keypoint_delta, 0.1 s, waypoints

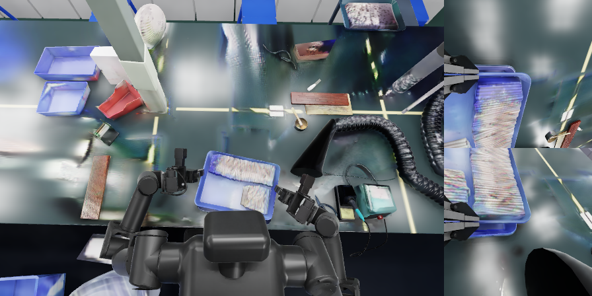R 260 1116 215, -29 78 55, 86 47 -21, 2. L -99 1117 294, 52 78 36, 86 -47 -21, 3. Camera 1211, 0 94 35, 100 0 0

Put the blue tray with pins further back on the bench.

R496501508505504499497499500 L496501507496502498504498497
